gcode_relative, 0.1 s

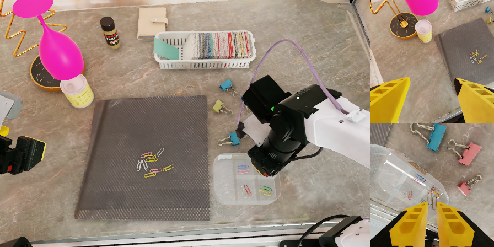R 195 -198 62, 0 0 -100, 59 -81 0, 14. L 235 304 166, 52 -25 -82, -42 -91 1, 79. Camera -21 -11 703, 45 -1 -89, -5 -100 -1

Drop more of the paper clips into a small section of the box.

T1 G91 G1 X-0.2 Y-1.6 Z0.0 A0.0 B0.0 C0.0 S11.0
T2 G91 G1 X0.0 Y0.0 Z0.0 A0.0 B0.0 C0.0 S79.7
